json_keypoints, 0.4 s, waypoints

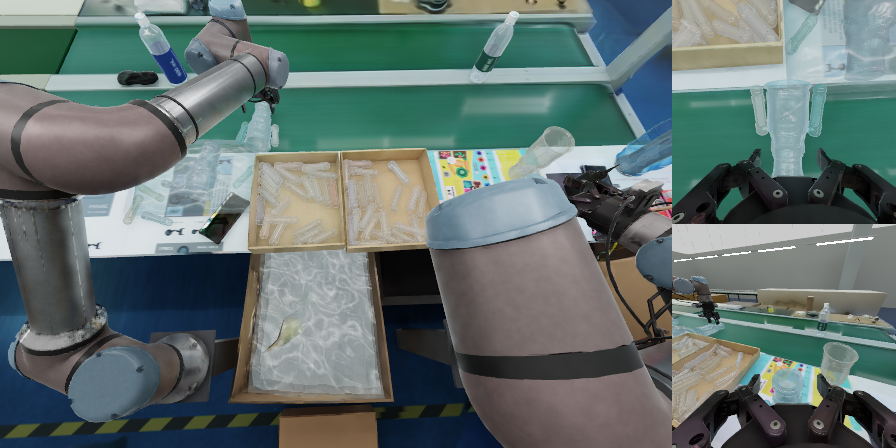R 367 -530 205, 82 29 -50, 34 -94 0, 87. L 758 216 49, -3 0 -100, 6 100 0, 87. Camera 77 0 755, 36 -3 -93, -4 -100 2
{"right": {"points": [268.6, -564.7, 264.8, 348.8, -479.3, 205.4, 384.5, -579.8, 204.9]}, "left": {"points": [762.5, 216.0, 169.4, 761.8, 269.9, 49.5, 754.9, 162.7, 49.5]}}

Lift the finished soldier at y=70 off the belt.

{"right": {"points": [268.3, -564.2, 265.2, 348.7, -478.8, 205.9, 384.5, -579.8, 205.9]}, "left": {"points": [761.9, 214.5, 133.2, 761.5, 266.9, 13.5, 755.6, 163.5, 13.1]}}
